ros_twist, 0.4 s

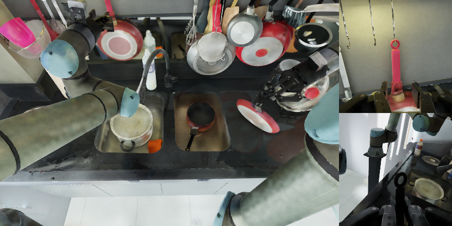R 438 -319 460, -28 82 -49, 90 40 17, 16. L 706 235 594, 99 -7 -15, -9 -99 -9, 43. Camera 73 3 922, 55 -1 -83, -2 -100 0

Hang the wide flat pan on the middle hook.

right_twist: {linear: {x: 0.033, y: -0.027, z: 0.020}, angular: {x: 0.13, y: 0.07, z: -0.33}}
right_gripper: {position: 0.000}
left_twist: {linear: {x: 0.000, y: 0.000, z: 0.000}, angular: {x: 0.00, y: 0.00, z: 0.00}}
left_gripper: {position: 0.043}
